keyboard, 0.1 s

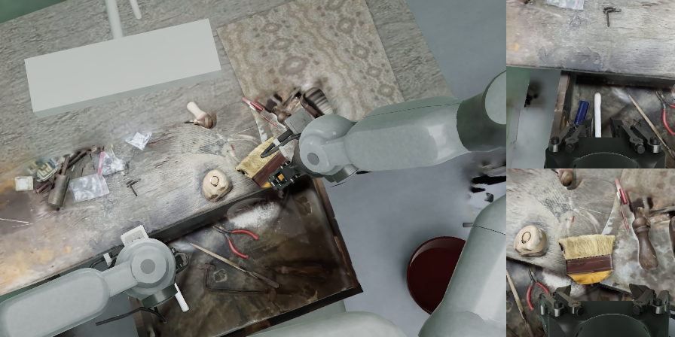R 76 1266 332, -17 98 11, 77 6 64, 89. L -184 1275 133, -9 99 14, 88 1 48, 27. Camera 1330, 0 97 25, 100 0 0

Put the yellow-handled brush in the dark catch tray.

R> a3 f1 w2 q1 L> d1 r4 w1
